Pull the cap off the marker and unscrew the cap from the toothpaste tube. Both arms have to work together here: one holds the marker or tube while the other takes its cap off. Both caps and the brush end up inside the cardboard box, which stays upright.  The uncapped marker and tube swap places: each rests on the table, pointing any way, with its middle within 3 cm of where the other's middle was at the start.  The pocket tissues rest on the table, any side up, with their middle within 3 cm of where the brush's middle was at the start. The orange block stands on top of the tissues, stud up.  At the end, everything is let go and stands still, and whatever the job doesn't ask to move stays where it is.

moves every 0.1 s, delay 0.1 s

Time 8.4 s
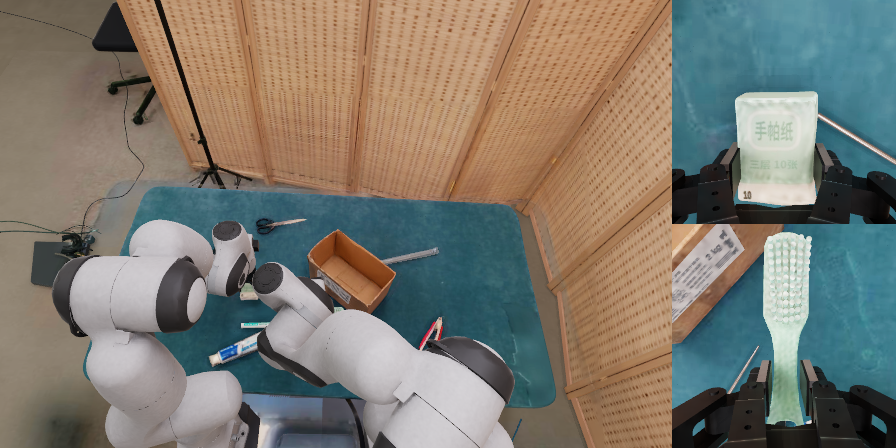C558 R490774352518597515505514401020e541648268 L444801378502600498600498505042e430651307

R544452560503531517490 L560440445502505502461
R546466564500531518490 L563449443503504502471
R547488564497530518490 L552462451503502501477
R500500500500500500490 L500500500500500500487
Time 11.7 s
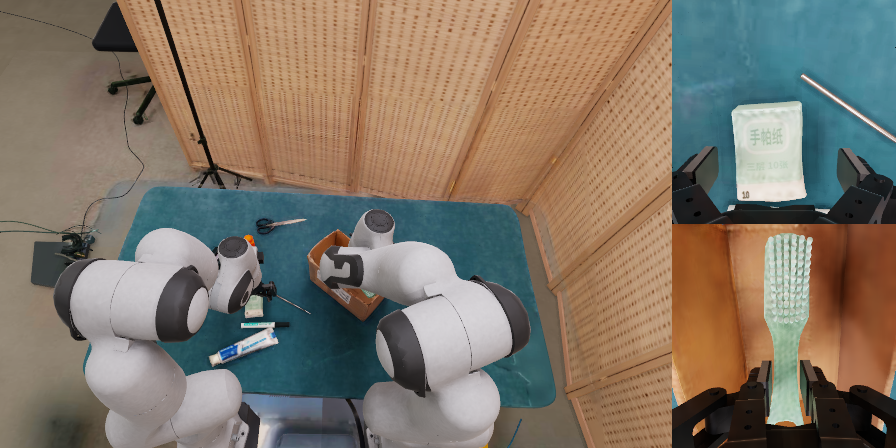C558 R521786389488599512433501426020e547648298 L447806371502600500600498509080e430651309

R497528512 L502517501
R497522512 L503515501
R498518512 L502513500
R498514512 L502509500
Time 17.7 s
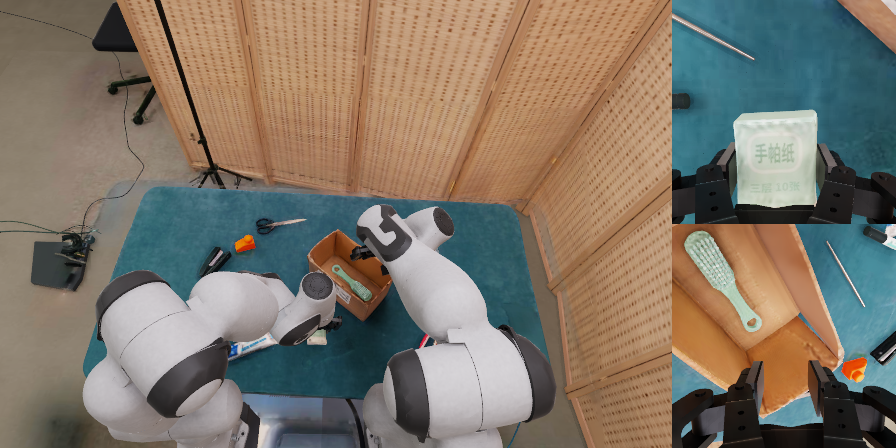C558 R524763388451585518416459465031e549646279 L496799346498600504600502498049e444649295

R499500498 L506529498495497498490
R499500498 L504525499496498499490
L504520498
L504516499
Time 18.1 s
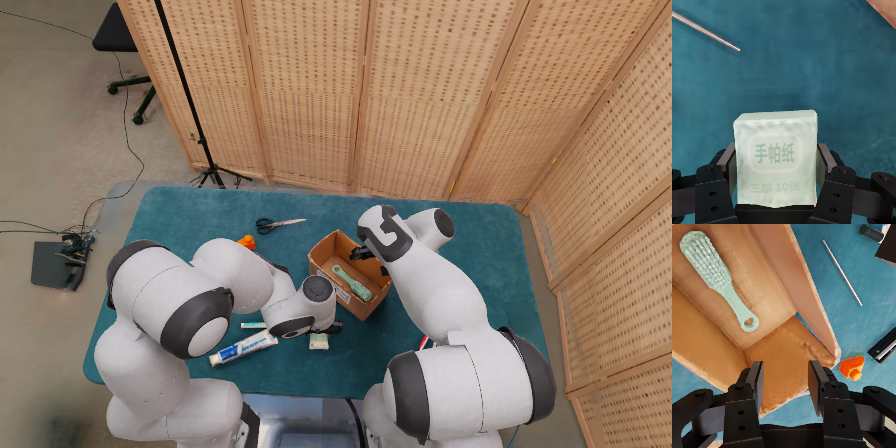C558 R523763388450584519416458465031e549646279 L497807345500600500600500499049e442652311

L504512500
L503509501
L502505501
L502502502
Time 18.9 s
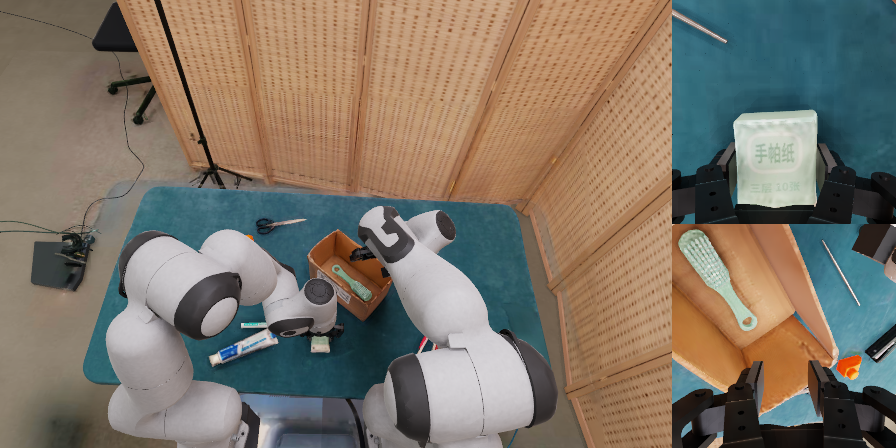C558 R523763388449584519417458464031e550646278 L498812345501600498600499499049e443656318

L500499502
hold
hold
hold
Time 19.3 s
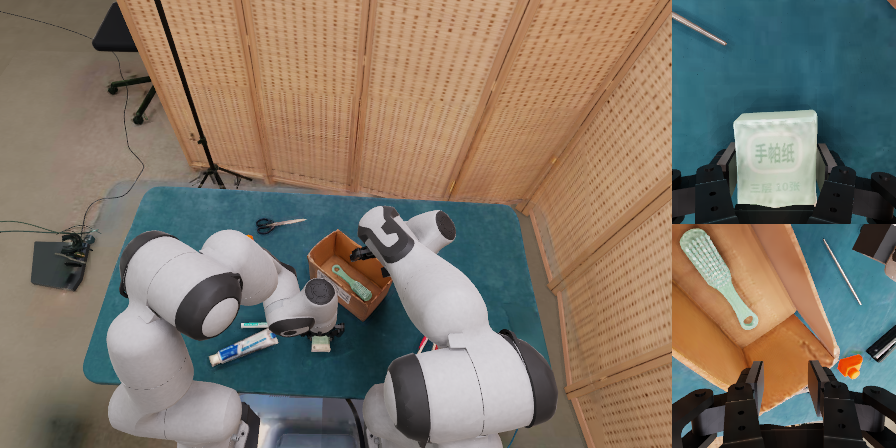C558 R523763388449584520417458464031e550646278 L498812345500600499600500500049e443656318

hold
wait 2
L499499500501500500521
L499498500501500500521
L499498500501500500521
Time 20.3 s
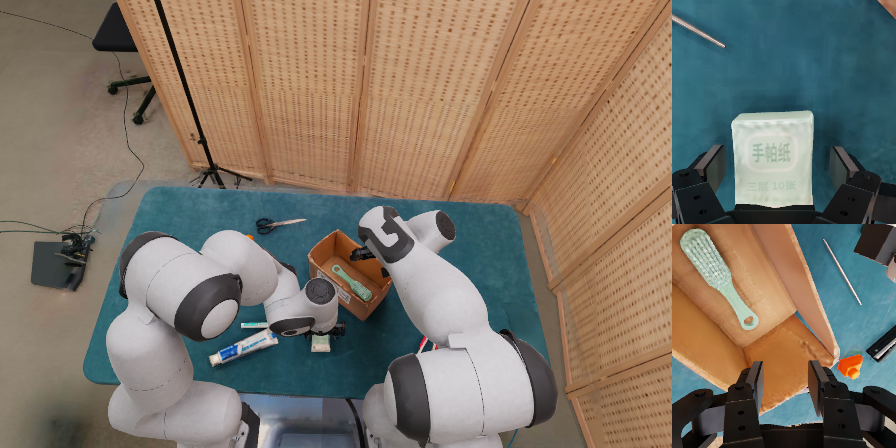C558 R523763388450584520417458464031e550646278 L499810345501600499600499501070e443655315

L476447519500510503500
L456448537501518505500
L443451551501524506500e510486430
L437458560500529507500
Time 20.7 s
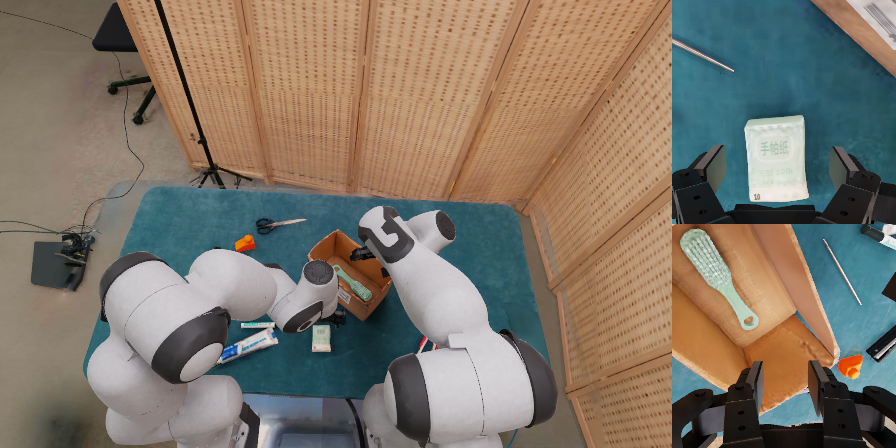C558 R523763388450584520417458464031e550646278 L497798352501600498600499494070e442649301

L439463565498532506500
L443472566495534504500
L446479566493536504500
L447485566491538503500
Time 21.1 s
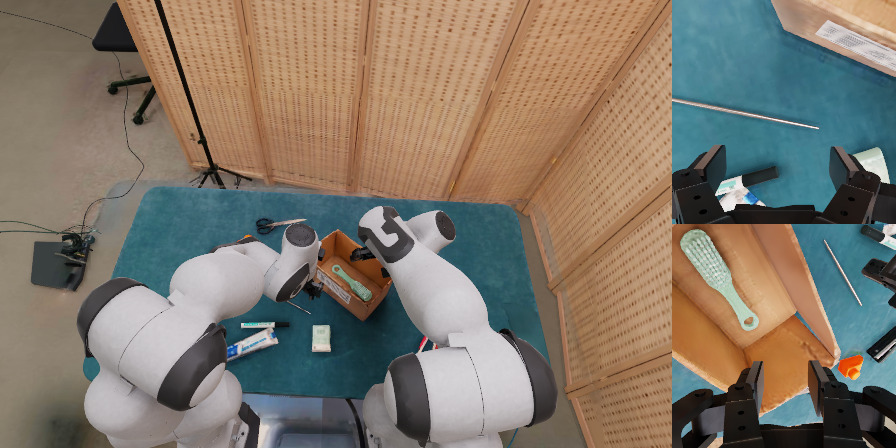C558 R523763388450584520417458464031e550646278 L479785372492600501593507465070e441648293

L450490566489538502500
L452495567488538501500
L452499569487537501500
L452505570487536500500
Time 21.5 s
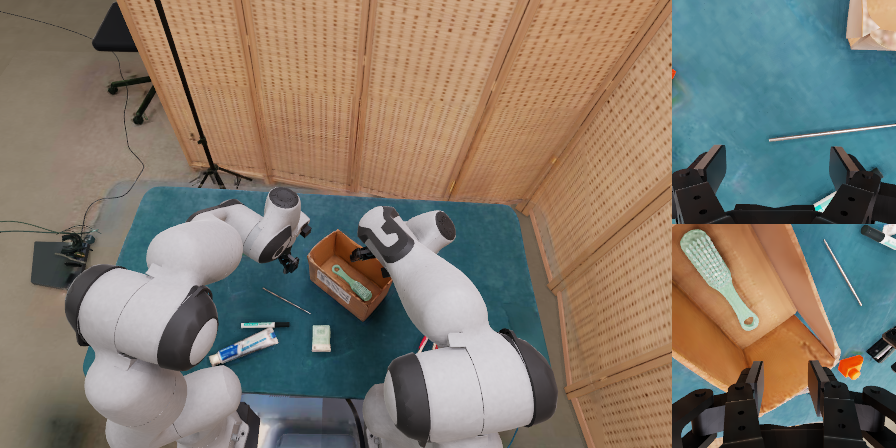C558 R523763388450584520417458464031e550646278 L462779393485599500574511434070e435649303

L452509571487534499500
L453517568488530498500
L453523566488527498500
L464532550490521497500
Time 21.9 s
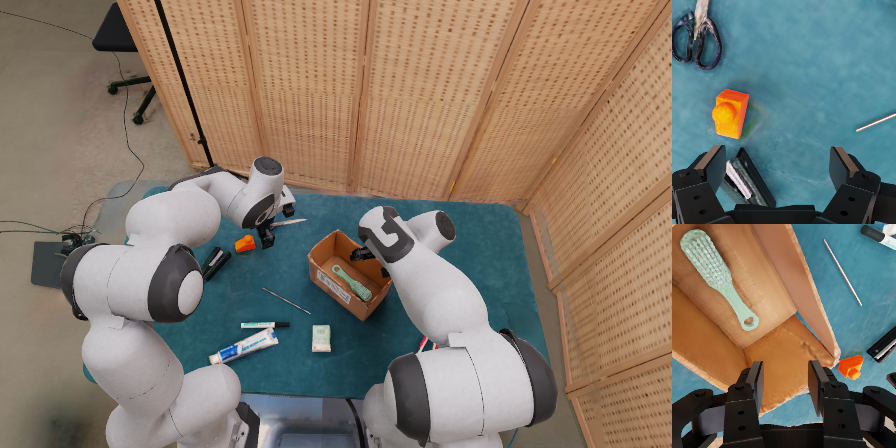C558 R523763388450584520417458464031e550646278 L446778413480598497549508413070e425655318

L474537536491516497500e477534547
L488531520493511497500e486525533
L497522510494507497500
L503512505496505498500
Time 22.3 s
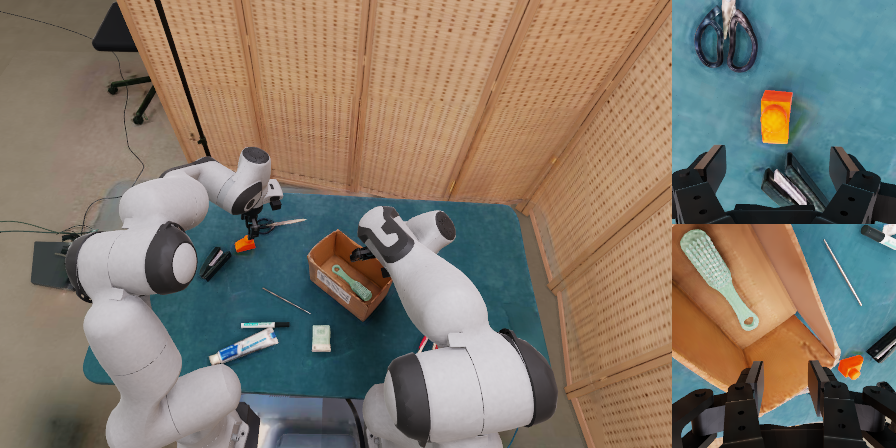C558 R523763388450584520417458464031e550646278 L437786424479598495538503408070e419662330

L503505503497504498500
L502503501497504499500
L500504500497504499500
L500505500497503498500
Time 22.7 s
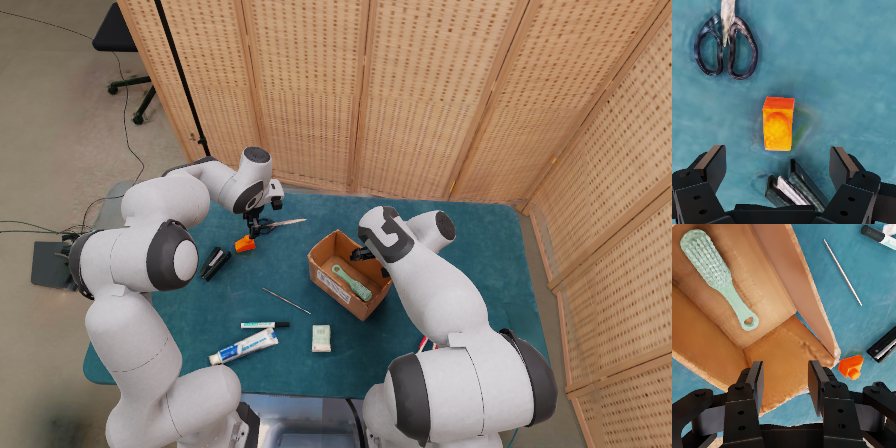C558 R523763388450584520417458464031e550646278 L438787425480598494536502407070e419664331

L500505500498502498500
L501504500
L501503499
hold
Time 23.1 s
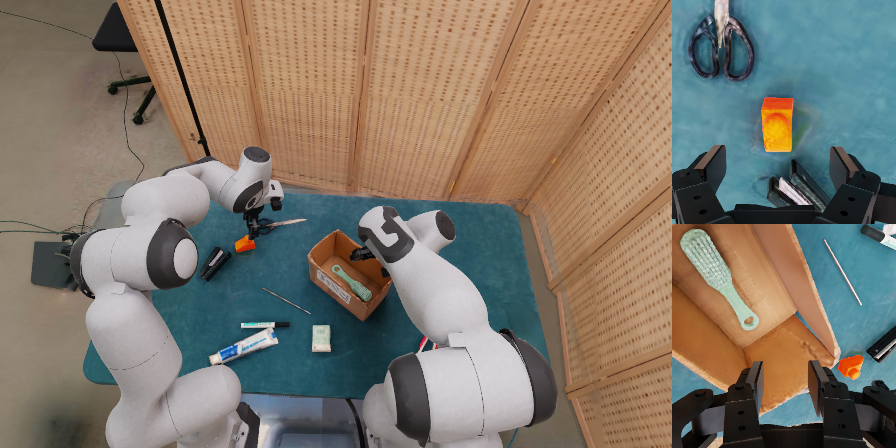C558 R523763388450584520417458464031e550646278 L438788425480598493533500406070e418664332

hold
L501498499
L501498499
L500498499
L500498499
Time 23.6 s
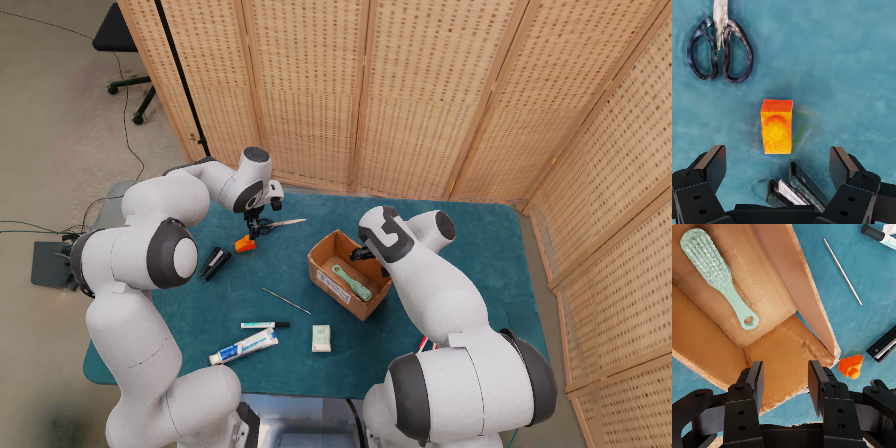C558 R523763388450584520417459464031e550646278 L438788425481598492534499406070e418665333

hold
hold
hold
L501498499
L498510499500500500488
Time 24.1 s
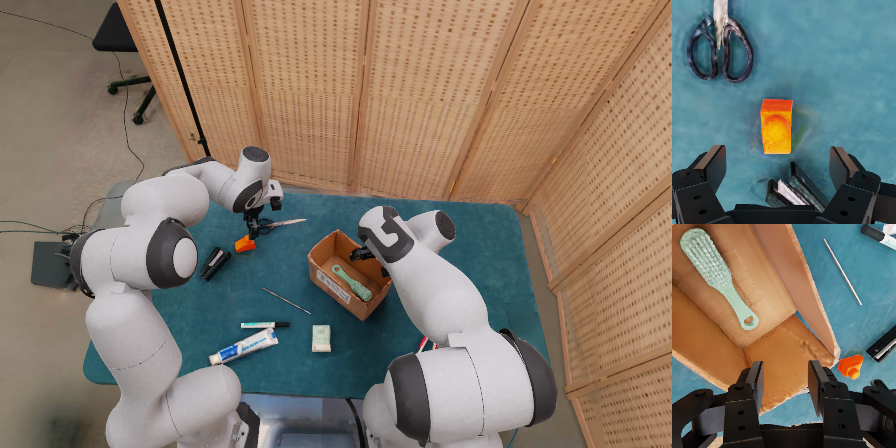C558 R523763388450584520417459464031e550646278 L438788425481598492534499406070e418665333

L495521500500501500488
L491537499500501500491
L489551499
L489554499
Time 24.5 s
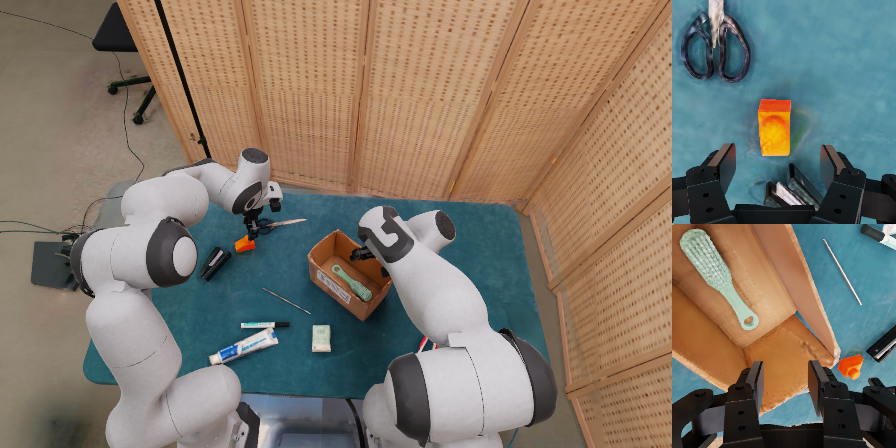C558 R523763388450584520417458464031e550646278 L437792424481598491534498406058e417666334

L492551500
L495540501
L498531502503500502500
L499522504503500503500
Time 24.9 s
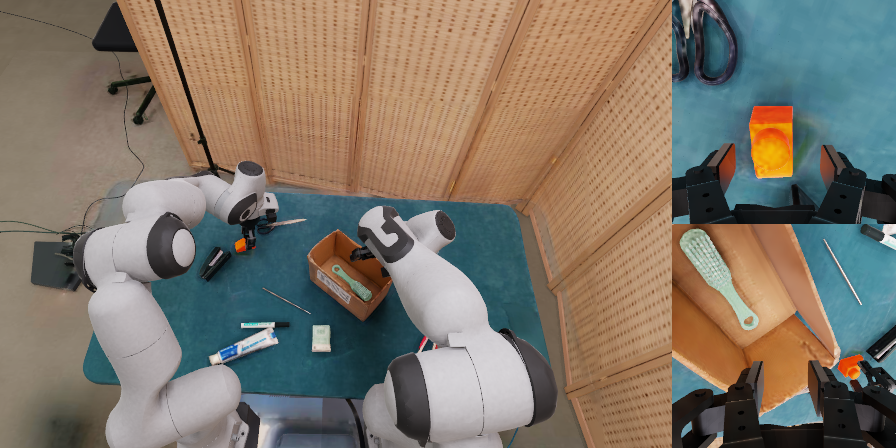C558 R523763388450584520417458464031e550646278 L434804423483598490532496405058e414671339

L499517504503500503500
L500513504503499503500
L500510505503499503500
L500509505504499502500
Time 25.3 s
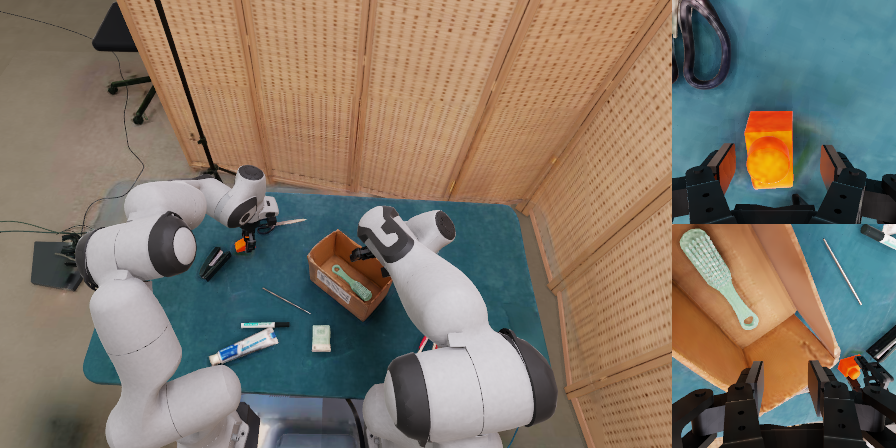C558 R523763388450584520417458464031e550646278 L433807423483598490531496405058e414673340

L500509505504499502500
L500509505503499502500
L500509504503499503500
L501508502502499502500
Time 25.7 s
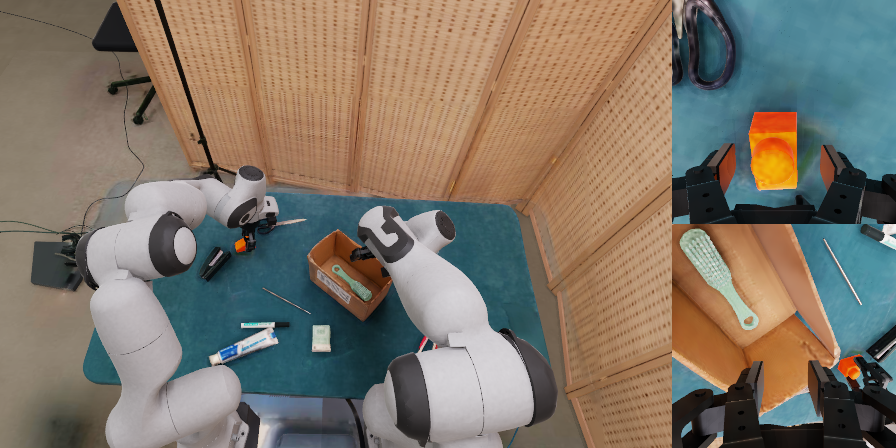C558 R523763388450584520417458464031e550646278 L433808423482598491531497405058e414673341

L501506502
L501503501
hold
L498499501
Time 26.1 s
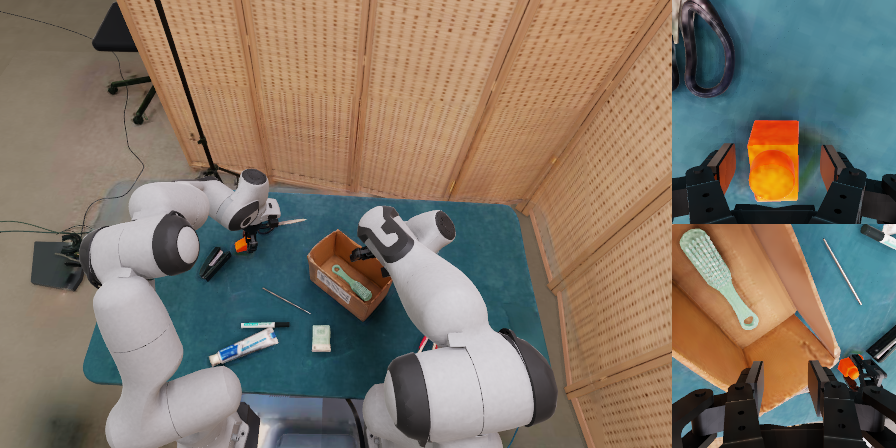C558 R523763388450584520417458464031e550646278 L434810424481598492532499405058e415674342

L499498501
L499498501
L499498501
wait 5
L500499499500500500460
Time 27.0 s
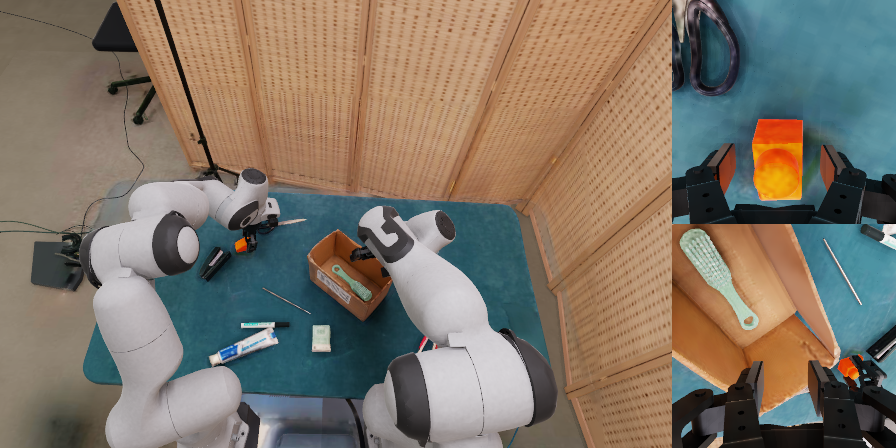C558 R523763388450584520417458464031e550646278 L433810424481598493532499405058e415674342

L500499499500500500460
L500499499500500500460
L500499499500500500460
L500499499500500500464
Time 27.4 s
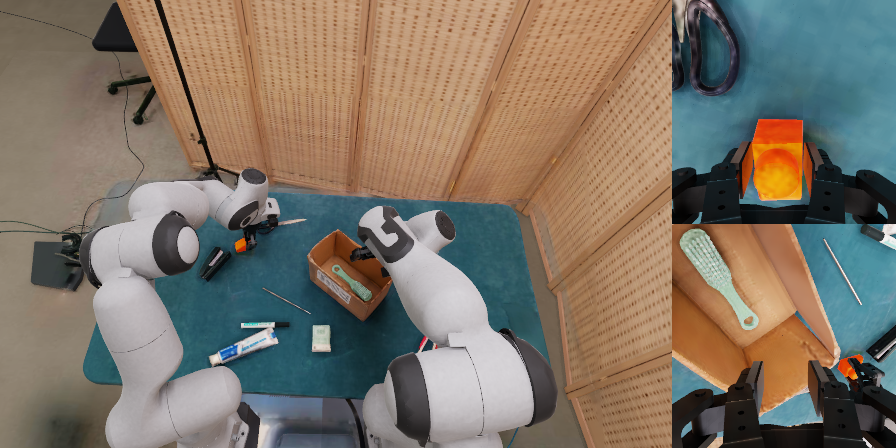C558 R523763388450584520417458464031e550646278 L433810424481598493532500405032e415674342

L500500499500500500472
L500500499500500500473
L500500499500500500473
L500500499500500500473
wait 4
L500486498
L501473498500499500490
L514459483500493499490
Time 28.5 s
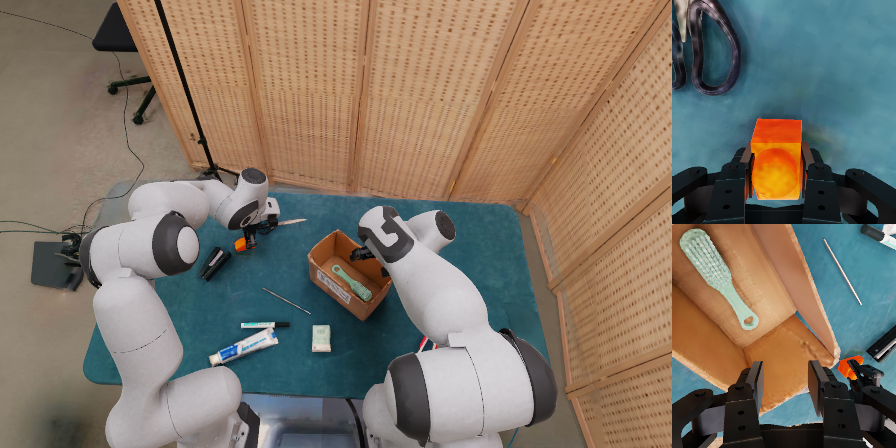C558 R523763388450584520417458464031e550646278 L433809425481598493532500405027e415673341

L526449466500487499490
L542450445499480499490
L551455431500475499490
L555463422500470500490
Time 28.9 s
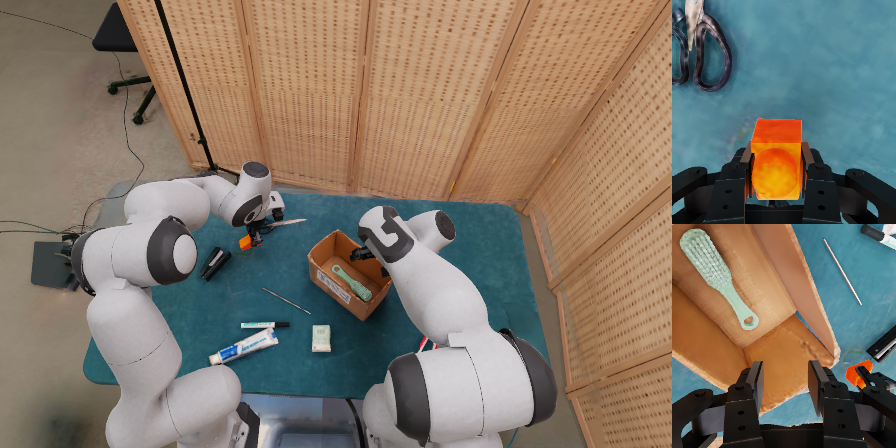C558 R523763388450584520417458464031e550646278 L442797418484598492544500410027e418665333

L555470419500467500490
L554476419500464500490
L555479422500462500490
L556483424501462501490
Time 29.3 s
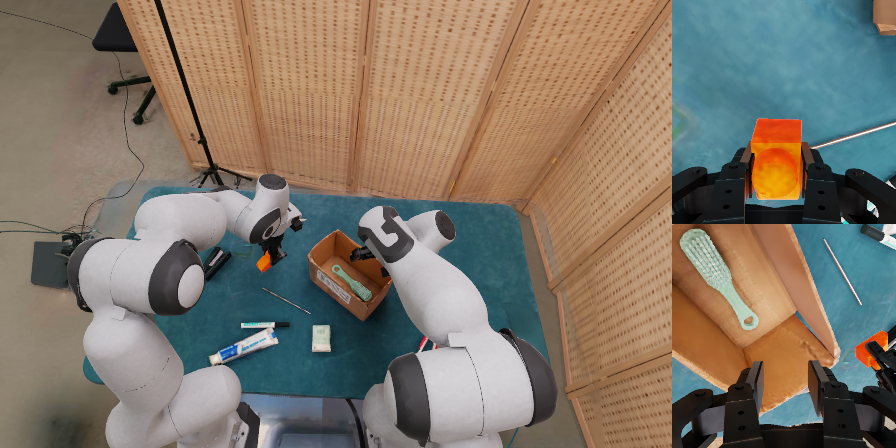C558 R523763388450584520417458464031e550646278 L459789396489598486570498429027e427655319

L557486426501461501490
L557490427501462502490
L557493429501463502490
L554498434501467502490
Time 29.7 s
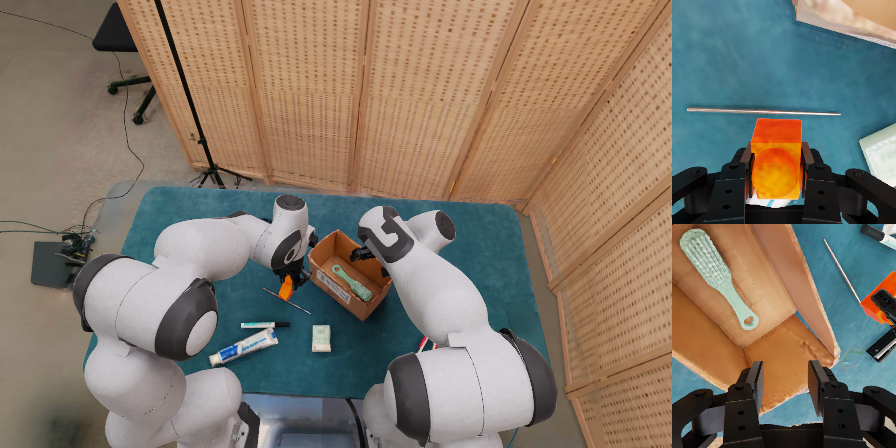C558 R523763388450584520417458464031e550646278 L476786373495598480592497460027e436650304

L552501438501471502490
L545506448501476501490
L540510455501480501490
L531517468501485500490
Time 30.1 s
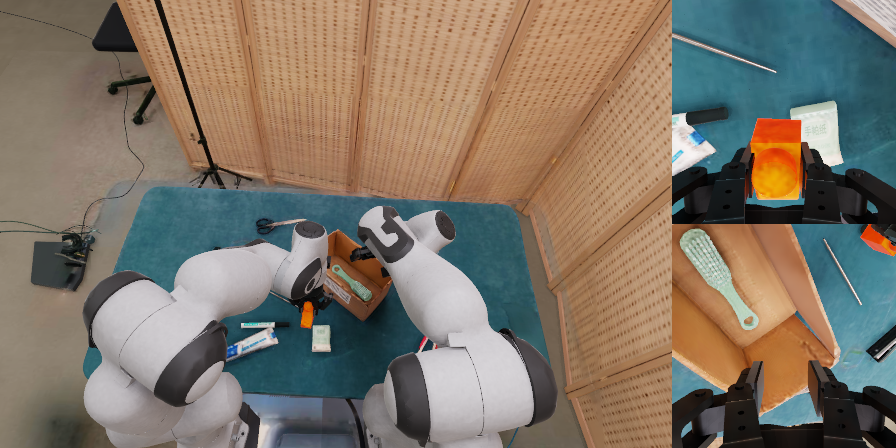C558 R523763388450584520417458464031e550646278 L490787354497598478599500487027e442648294

L526521476501488499490
L519524486500492498490
L515527492499494498490
L512526496499497497490
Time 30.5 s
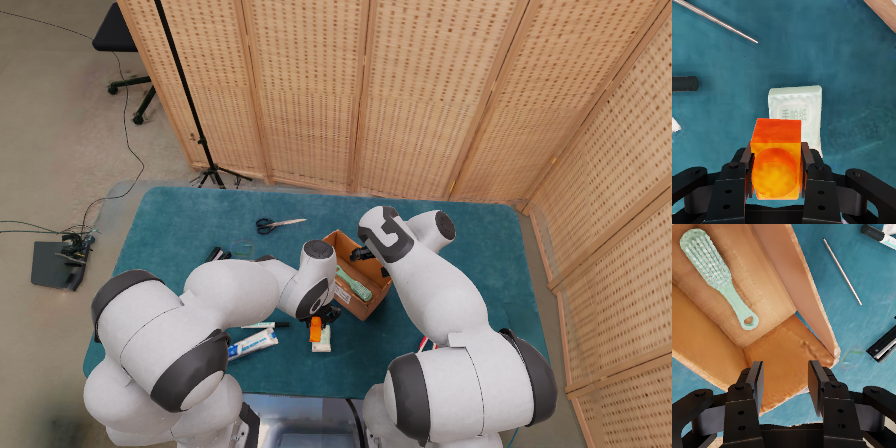C558 R523763388450584520417458464031e550646278 L495793347498598480600502498027e443648295

L512524498498498497490
L511521499498498497490
L510518500498499497490
L511515501499499497490e499508525
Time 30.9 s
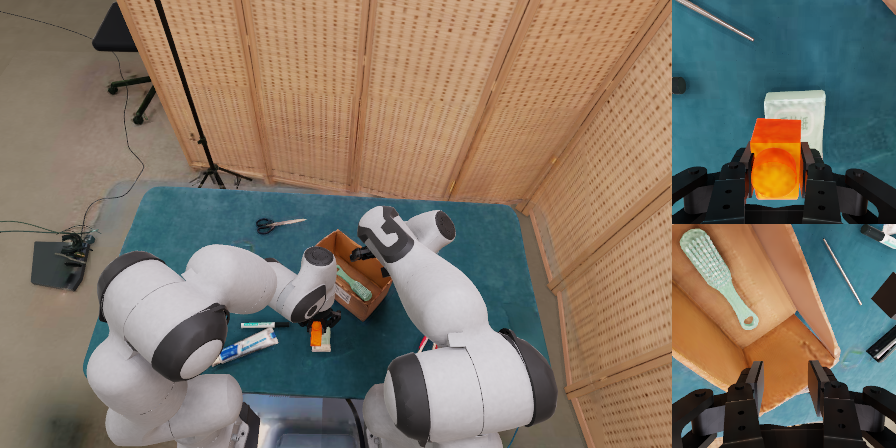C558 R523763388450584520417458464031e550646278 L495799346498598480600502499027e441650304

L511512501e501507520
L511508501
L511504501
L510502502
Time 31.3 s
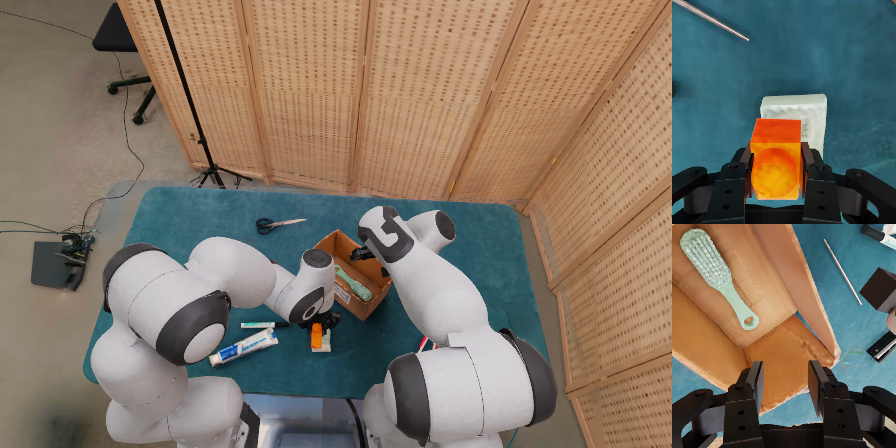C558 R523763388450584520417458464031e550646278 L496802346499598479600501500027e441651308

L509502502
L508501502
L506501502
L504501502
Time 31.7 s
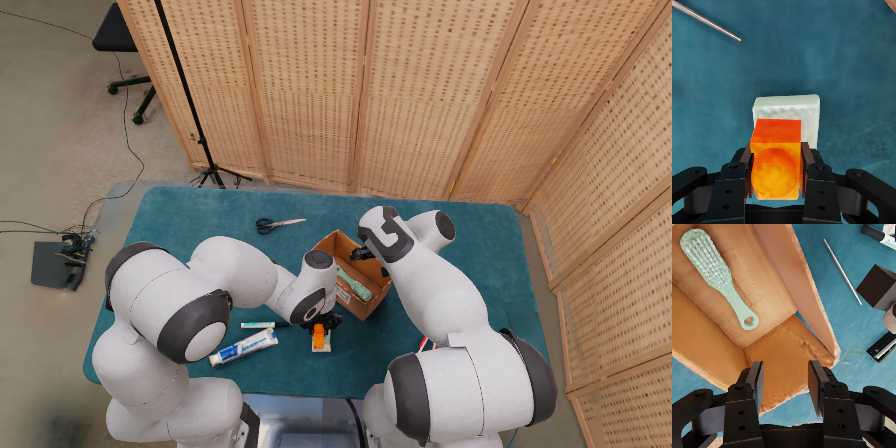C558 R523763388450584520417458464031e550646278 L497802346500598479600500500027e441652309

L502501501
hold
hold
hold
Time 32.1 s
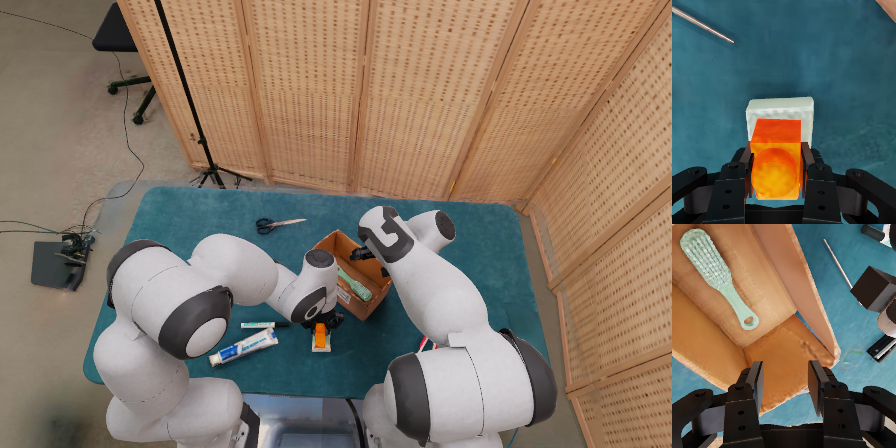C558 R523763388450584520417458464031e550646278 L498803346501598479600499500027e441652310

hold
hold
L499499500500500501540
L499498500500500501540
L499498500500500500540
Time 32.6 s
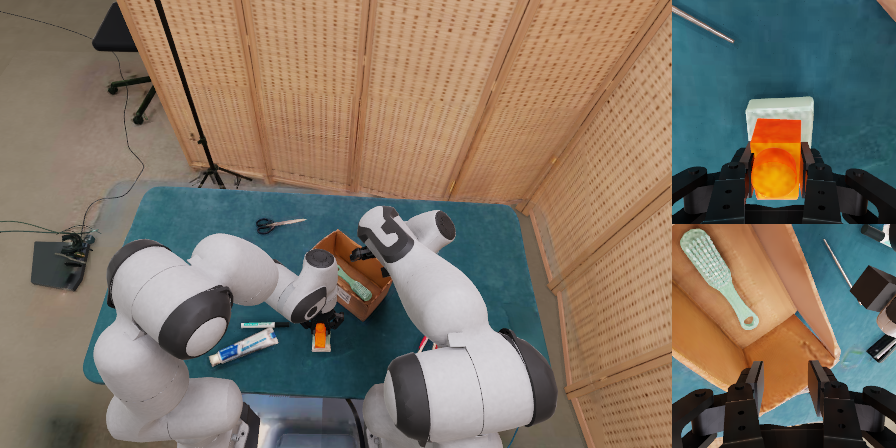C558 R523763388450584520417458464031e550646278 L498803346501598479600499500031e441652310

L499497500500500500533
L499485503500500500524
L499472505500500500515
L487453506499510503506
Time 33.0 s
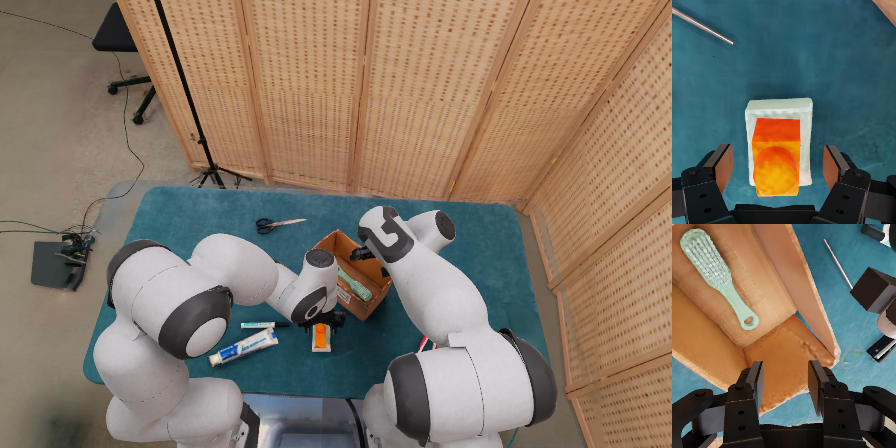C558 R523763388450584520417458464031e550646278 L499802346501598479600499501065e441652309

L473437506499522505500
L454440501498533508500
L441448496497539509500
L434464488494542509500
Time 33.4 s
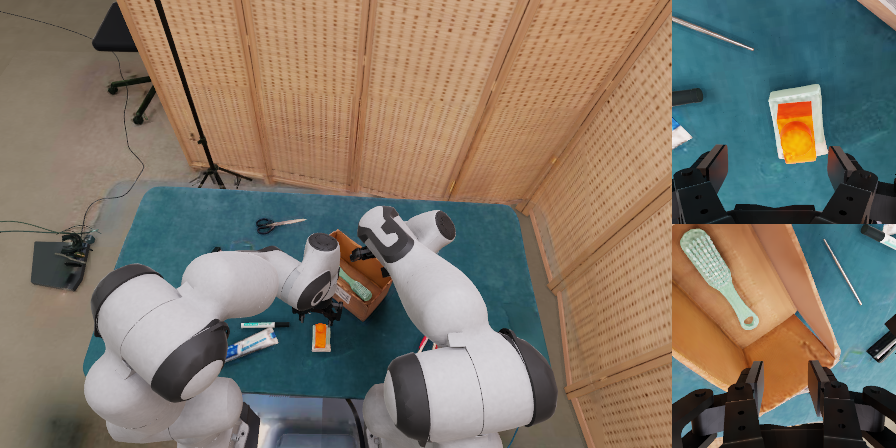C558 R523763388450584520417458464031e550646278 L493788349492597477598504481068e443648294

L431477485491543509500
L428491482488544509500
L428500480485544509500
L429510476483543509500
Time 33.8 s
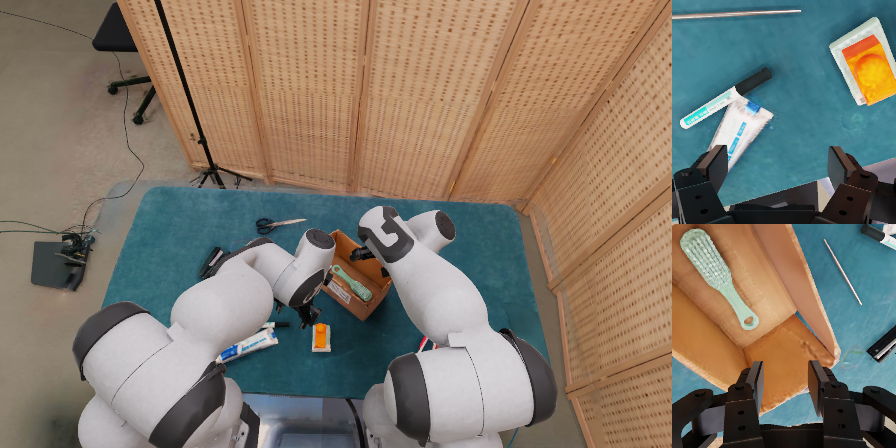C558 R523763388450584520417458464031e550646278 L475781347473594478581510442068e444647281

L430518474481541508500
L441524475483533507500
L452527478485526505500
L471522485490516502500
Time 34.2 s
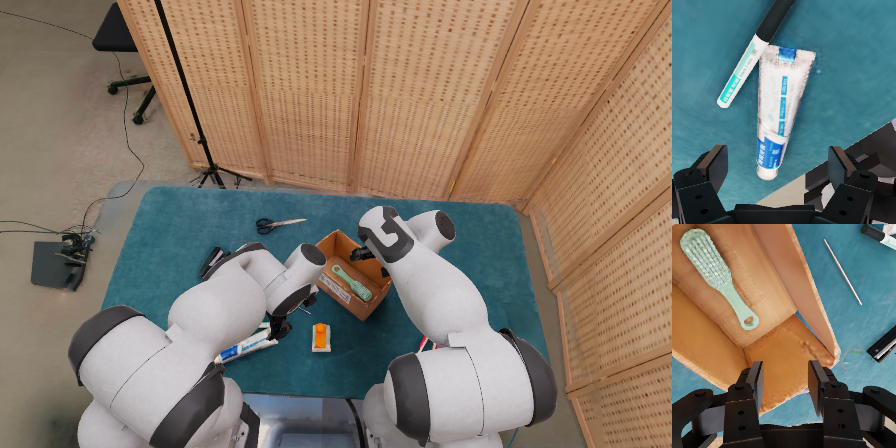C558 R523763388450584520417458464031e550646278 L456786342455587478554507416068e443647280

L484516491493509499500
L492509495495505498500
L495505498496503498500
L495503499497503498500
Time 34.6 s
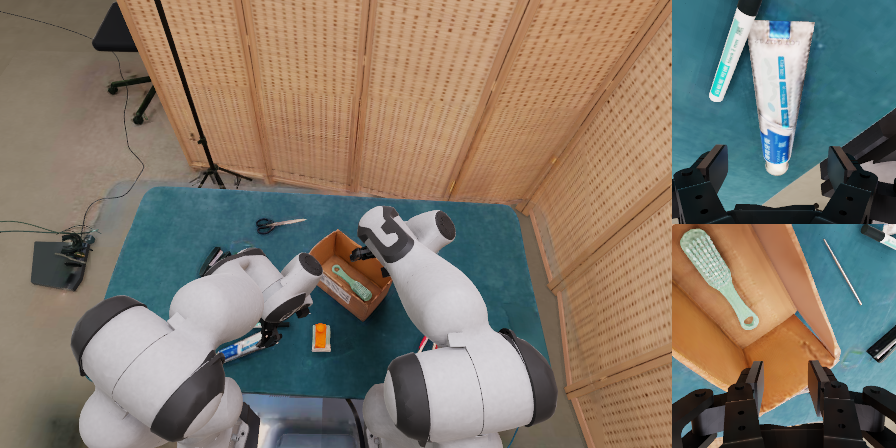C558 R523763388450584520417458464031e550646278 L451789340451585478546503411068e443647284

L495503499497503498500
L496503499498502498500
L497503498
L498502498
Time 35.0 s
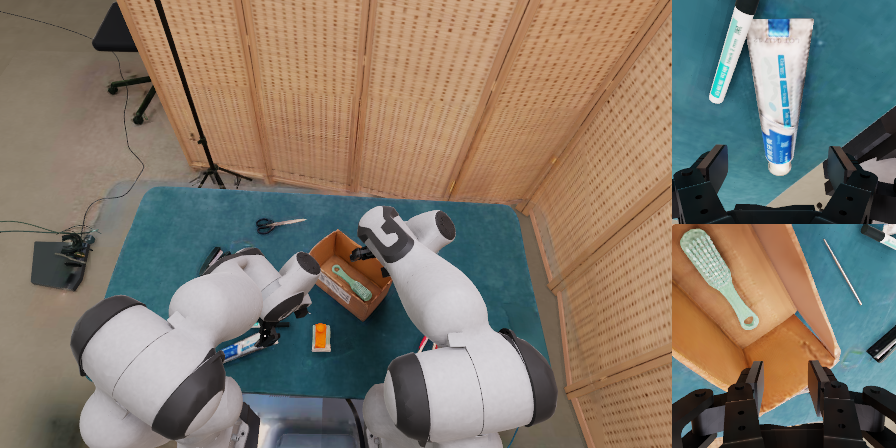C558 R523763388450584520417458464031e550646278 L450790340452585477544501410068e443647284

L500501498
hold
hold
hold
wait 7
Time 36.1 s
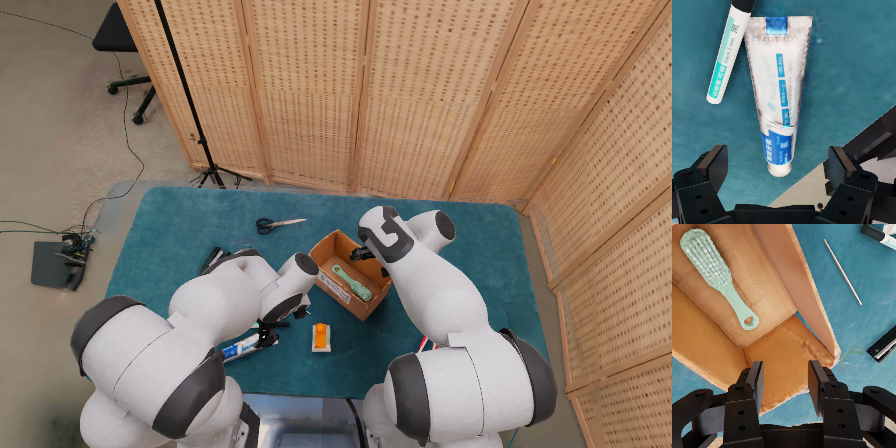C558 R523763388450584520417458464031e550646278 L450790340452585477543500410068e443647284

hold
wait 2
L490506496
L481514491
L471529486
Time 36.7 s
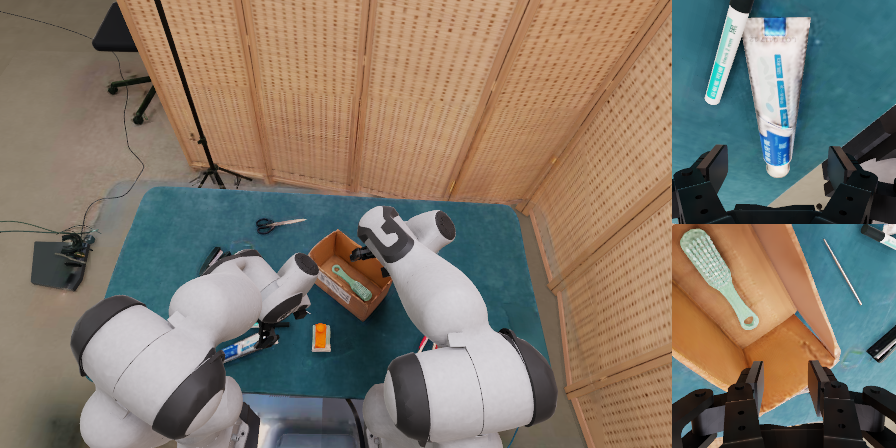C558 R523763388450584520417458464031e550646278 L450791339453585477544500410068e443647285

L463542484
L465544485
L474544485
L485536488498497499500
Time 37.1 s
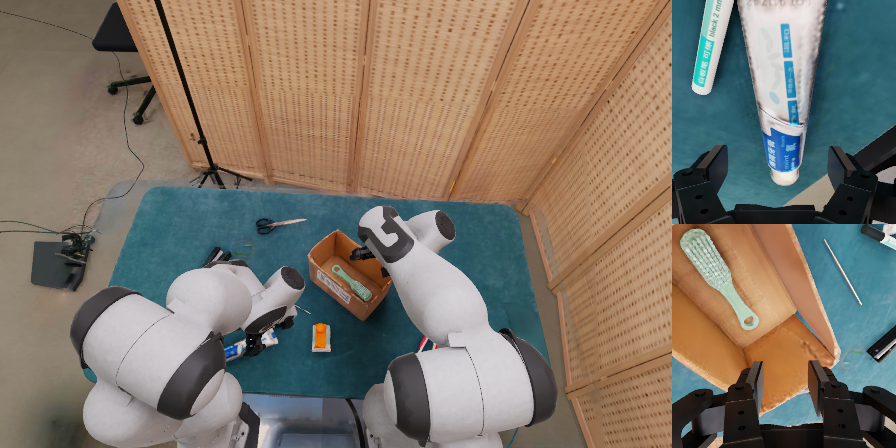C558 R523763388450584520417458464031e550646278 L439800336451585479542502409068e441647290

L492530492498497499500
L496523495
L497518498
L499512501
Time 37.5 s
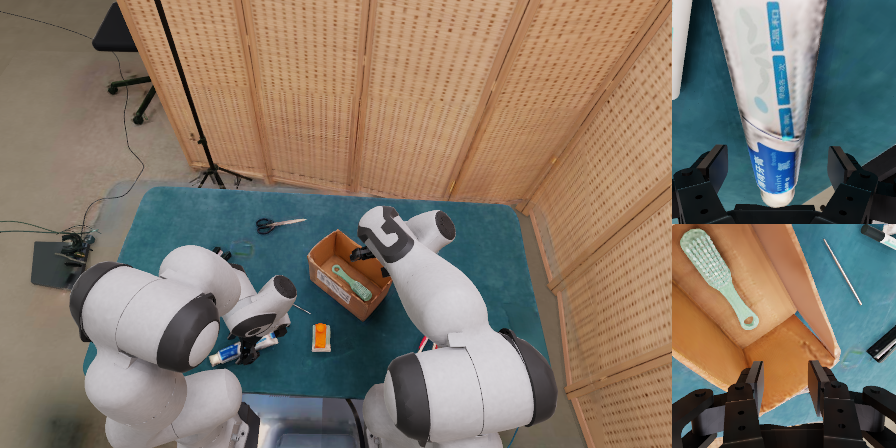C558 R523763388450584520417458464031e550646278 L436807332452584477543500410068e436649302

L500508504
L500506505
L499504505
L499504505
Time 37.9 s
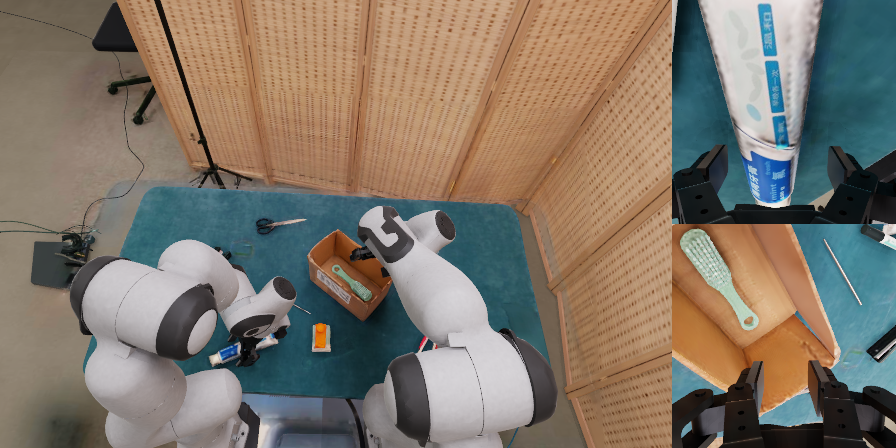C558 R523763388450584520417458464031e550646278 L436809332452584476543499410068e435650305

L499504505
L499504504
L500503502
L500502501
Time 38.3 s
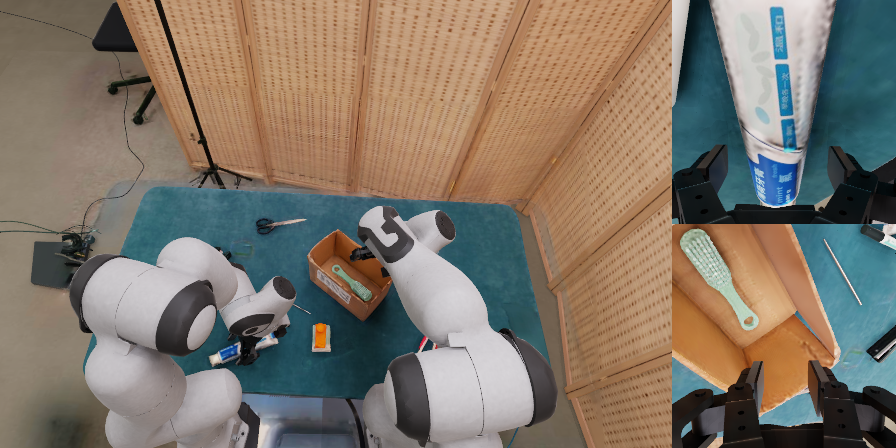C558 R523763388450584520417458464031e550646278 L435809333452585477544500410068e434650307

hold
hold
hold
hold
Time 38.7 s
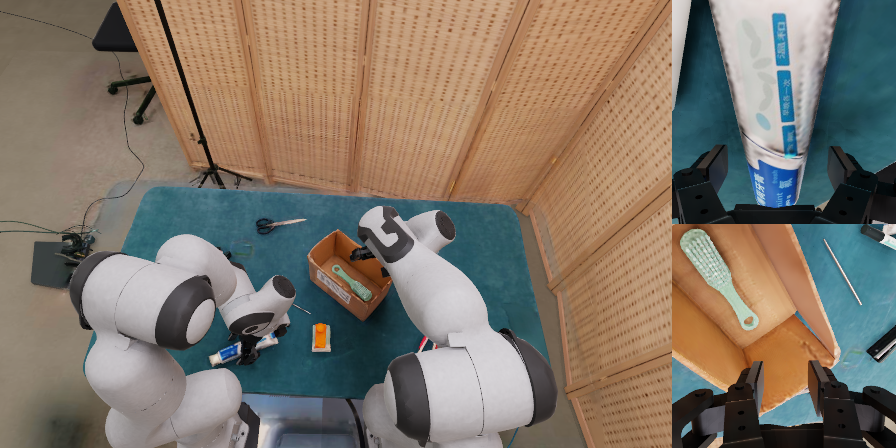C558 R523763388450584520417458464031e550646278 L436810333453585476545499411068e433651309

hold
R500500500500500500525 L499499500501501500460
R500500500500500500525 L499499500501501500460
R500500500500500500522 L499499500501500500460
R500500500500500500513 L499499499501500500460
